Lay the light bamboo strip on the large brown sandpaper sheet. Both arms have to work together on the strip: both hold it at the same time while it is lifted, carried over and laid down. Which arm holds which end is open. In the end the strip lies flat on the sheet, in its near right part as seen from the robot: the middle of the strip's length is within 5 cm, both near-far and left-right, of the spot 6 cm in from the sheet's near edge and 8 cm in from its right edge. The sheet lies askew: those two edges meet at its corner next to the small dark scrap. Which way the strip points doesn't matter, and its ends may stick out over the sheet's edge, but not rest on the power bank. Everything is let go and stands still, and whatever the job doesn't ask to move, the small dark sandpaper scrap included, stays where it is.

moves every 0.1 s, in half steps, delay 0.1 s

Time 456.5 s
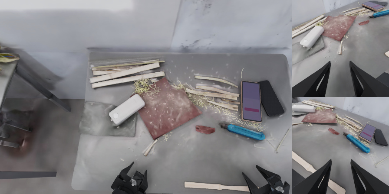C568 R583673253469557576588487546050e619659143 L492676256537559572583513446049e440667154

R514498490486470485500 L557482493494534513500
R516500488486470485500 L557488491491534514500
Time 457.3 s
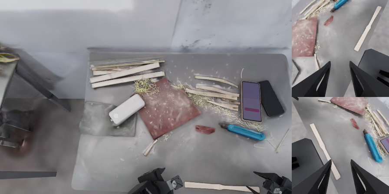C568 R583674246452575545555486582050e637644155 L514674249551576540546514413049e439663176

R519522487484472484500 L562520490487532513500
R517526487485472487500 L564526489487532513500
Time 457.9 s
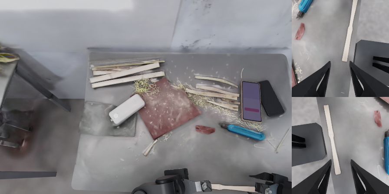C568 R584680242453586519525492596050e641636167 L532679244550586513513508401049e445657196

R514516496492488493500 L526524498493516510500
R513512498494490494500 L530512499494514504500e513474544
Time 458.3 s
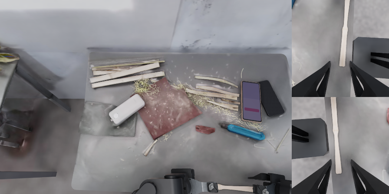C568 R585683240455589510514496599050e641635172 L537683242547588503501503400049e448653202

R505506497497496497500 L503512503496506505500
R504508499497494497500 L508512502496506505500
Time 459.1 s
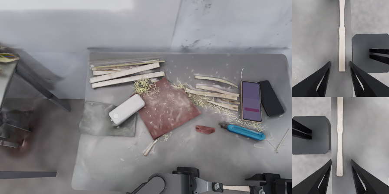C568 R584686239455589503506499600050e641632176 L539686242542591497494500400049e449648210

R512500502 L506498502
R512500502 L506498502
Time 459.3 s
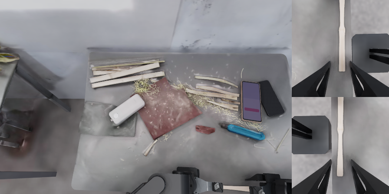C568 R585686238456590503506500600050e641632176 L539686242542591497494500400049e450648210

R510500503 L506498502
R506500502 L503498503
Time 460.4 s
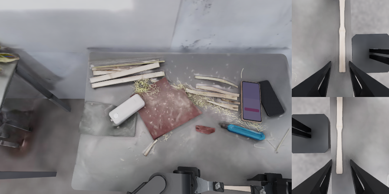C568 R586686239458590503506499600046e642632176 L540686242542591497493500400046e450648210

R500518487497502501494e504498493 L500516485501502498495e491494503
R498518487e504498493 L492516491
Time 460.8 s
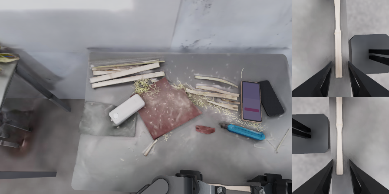C568 R587688239458590504507499600040e643631175 L542689239543590496492500400040e450647210

R495520490 L489516501
R491522489 L489522501
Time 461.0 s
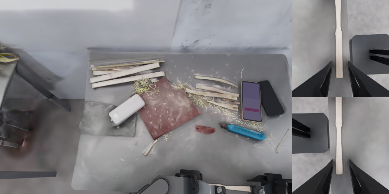C568 R587688239458591505507498600040e643631175 L542689240544590497492500400040e450647210

R491524489 L489524501
R488520492e497502501 L490522499
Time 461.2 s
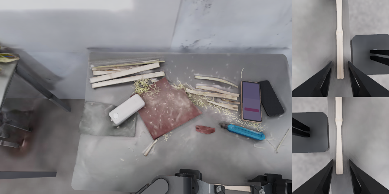C568 R588690239459591504508499600040e643631175 L542690240544590497492501400040e450647211

R483522493e497502503 L490520497
R500500500500500500500 L500500500500500500500
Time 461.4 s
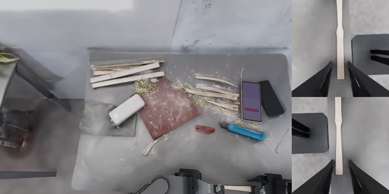C568 R588690239458590505508498600040e643631175 L542690241544590498492501400040e450647211

R500500500500500500500
L497502501
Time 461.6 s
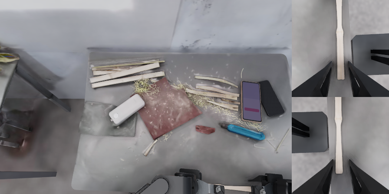C568 R589690239459591505508498600040e643631175 L542690241544590498491502400040e450647211

L496506501
R498498499499500502461 L496504501500500500460
R498498499500500500461 L496504501500500500460
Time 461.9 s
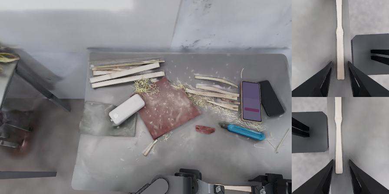C568 R589690238459591504507498600032e643631175 L542690240544590497491502400033e450647211

R497498501500502500476 L494504500499498502476
R496498501499500502484 L494504500500498500484
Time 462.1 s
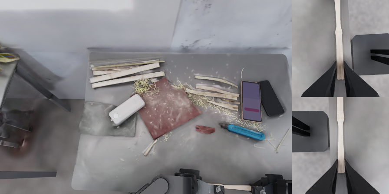C568 R589690238460591504507499600018e643631175 L542690240544590497491501400017e450647211

R496498501501500503484 L496502499500500500484
R497500501502500501484 L498500499500500500484
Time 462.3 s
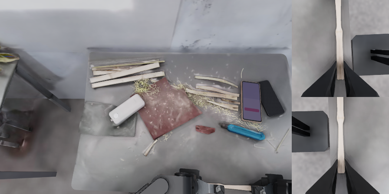C568 R589690238460591504507499600018e643631175 L542690241544590498492501400017e450647211

R496498501
R496498501e503494503
R497498501e503494503
hold
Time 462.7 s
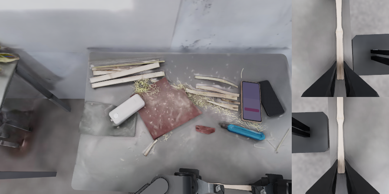C568 R589690238459591504508499600018e643631175 L542690241544590498492501400017e450647211

hold
hold
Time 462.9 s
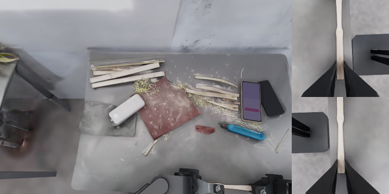C568 R589690238459591504508499600018e643630175 L542690241544590498492501400017e450647211

R492474512 L494474511503500499490
R486446525504500499490 L488450524
R479440552510500501490 L479444546509502499490
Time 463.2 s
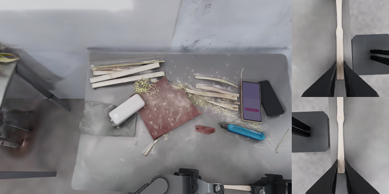C568 R588688239460592504507499600018e643629176 L541689241544590497492500400017e450646211

R473448565513498500490 L474450561513502498490
R466462567509500499490 L465462562511500499490
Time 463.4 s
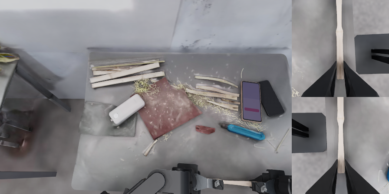C568 R587682244460591508507495600018e643627179 L539683246545589500492504400017e448644214

R471482543 L470482541506500502490
R473492546504500501490 L472488541506500502490
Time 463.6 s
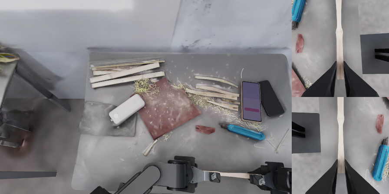C568 R584678250461591511507491599018e642627183 L536679252546589503492508401017e447641216

R472494556506500500490 L468490553508500501490
R460486573508502501490 L459486569510498501490
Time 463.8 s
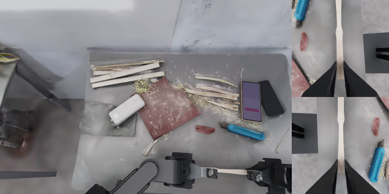C568 R582677253460591512506490599018e640627186 L534679256546589504492509401017e445639217

R468486553506502502490 L469488551506498500490
R473494552506502502490 L473492550506498500490
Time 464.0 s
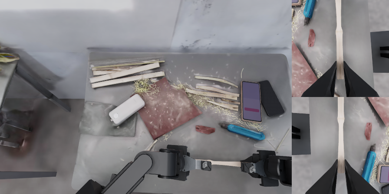C568 R578675259461591515506487599018e636628191 L531677262546588508492513401017e444636219

R468500559506502500490 L466498559508498501490
R457494574508502501490e454496559 L458494571508498501490
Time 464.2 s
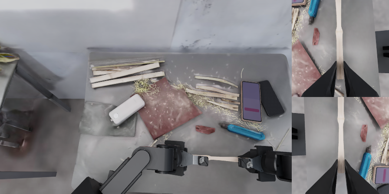C568 R576676263461591516506485599018e634628194 L529678266547588510492515401017e443634220

R468488555506502502490e469490543 L469490551506498502490
R471494552504502499490 L472498548506498502490
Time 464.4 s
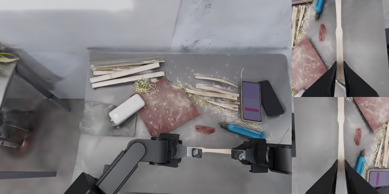C568 R573675268461590519506482598018e631628198 L526677271547588512492518402017e443632222

R468506559506500500490 L467506557508498501490
R456504572508500501490 L460504567506498500490
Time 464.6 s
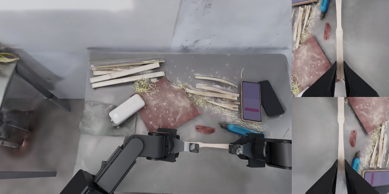C568 R571675274461590522506479598018e628627202 L523676277547587515492522403017e443629223

R469496551 L470498549
R470502547504502501490 L471504545504498501490
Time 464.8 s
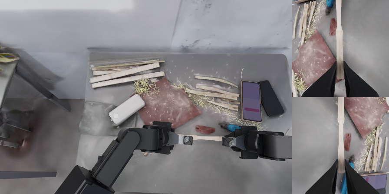C568 R567674281461589525506475597018e623627206 L520676284548586518492525403017e443626225

R467514557506502500490 L468516555508498501490
R456516566504500499490 L457520562507498504490
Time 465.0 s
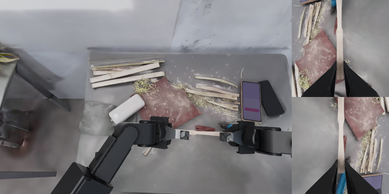C568 R565675285461588527506473596018e620625209 L518676288550584521493528404017e443624227

R470506547 L467512544503498505490
R475512545503502497490 L469518545503498505490
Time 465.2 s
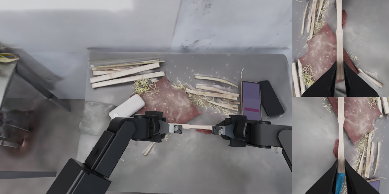C568 R561676291461587529506471595018e616624214 L514677294549584523493530405017e443620228

R476528547505502497490 L475528546506498502490
R471532543503502497490 L468536542503496505490
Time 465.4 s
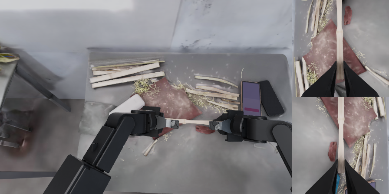C568 R559677296461586532506468595017e612622217 L512679299550583525493533406017e445618230

R477522539 L471528537503498505490
R487514527501502498490 L484516524
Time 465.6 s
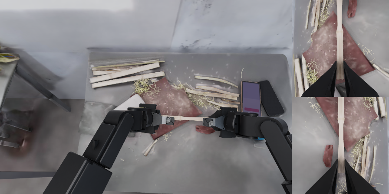C568 R557679299462586533506467594017e609621220 L510681302550582527494534406017e446616231

R493514521 L488520517501498504490
R493520515 L492524512
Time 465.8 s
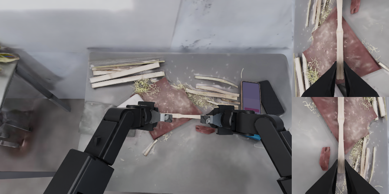C568 R555681302462586534506466594018e605619222 L508683305549582528494535407017e449614233

R494522511501502498490 L489526509
R494518511 L491520508501500504490
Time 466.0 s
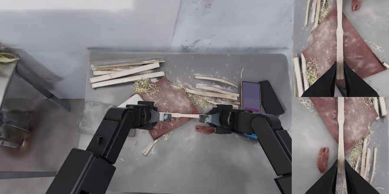C568 R555683303462586534506466594018e604619223 L508685306550582528494535407017e451613234

R494514511 L491516510
R494514511 L489518507
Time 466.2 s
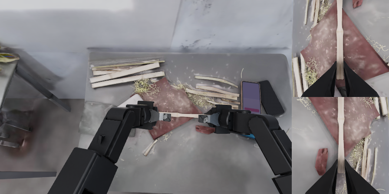C568 R554684304462586535506465593018e603619224 L507686307550582528494536407017e453613234

R496512511 L491518508
R496510511 L491514508501498503490
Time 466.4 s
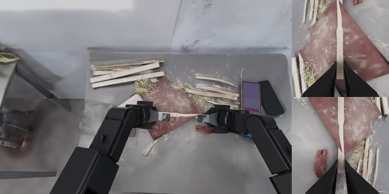C568 R554686304462586534506465594018e602618224 L507687308549582528494536407017e454613235

R497504510 L492510506e506502500
R498502506 L493506502
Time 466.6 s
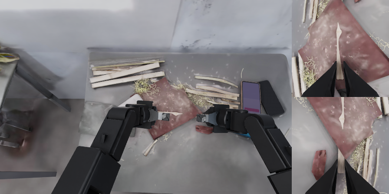C568 R554687305462586535506465593018e600618225 L507688308549582529493536407017e455613235

L496504501
L496504499
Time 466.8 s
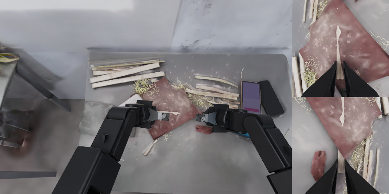C568 R554687305462586535507465593018e600618225 L506688309549582529493537407017e455613235

L496506499
L496504499
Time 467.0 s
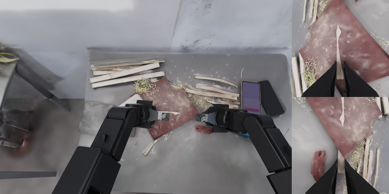C568 R554687305462586535507465593018e600618225 L506688309549582529493537407017e455613235

L496506499
L498506499
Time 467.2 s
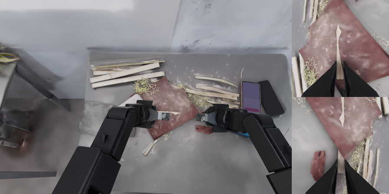C568 R553687305462586535507465594018e599617225 L506688309549582529493537407017e455613235

L498506499
L498504499
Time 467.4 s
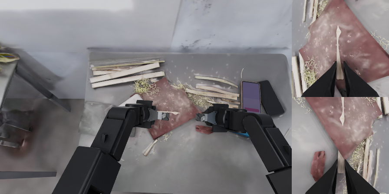C568 R553687305462586535507465594018e599617225 L506688309549582529493537407017e456613235

L498504499
R499496502503500499514 L498500499499500502514
R499492502503500499512 L498496499499500502512
